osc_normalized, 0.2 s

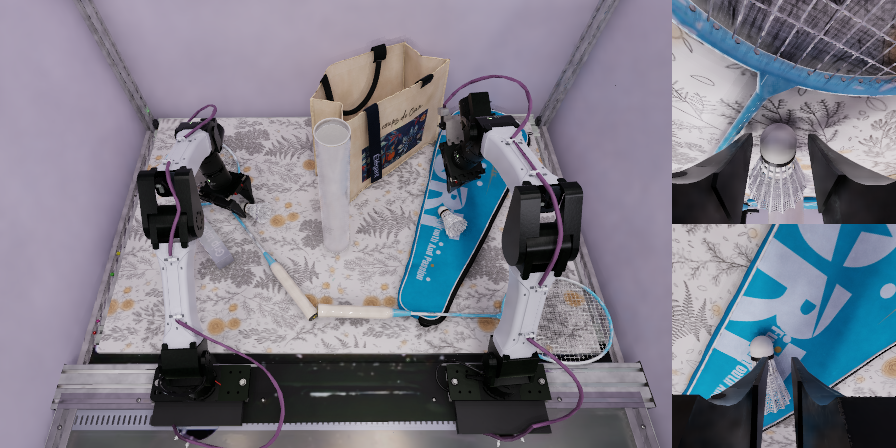R 443 -260 106, 35 12 -93, 26 -97 -2, 19. L 442 265 15, -9 -16 -98, 91 -42 -1, 43. Camera -178 9 961, 51 1 -86, 0 -100 -2

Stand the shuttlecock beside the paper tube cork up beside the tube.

[-0.026, 0.029, -0.012, -0.065, 0.169, 0.032, 0.12, 0.000, 0.000, 0.000, 0.000, 0.000, 0.000, -0.04]
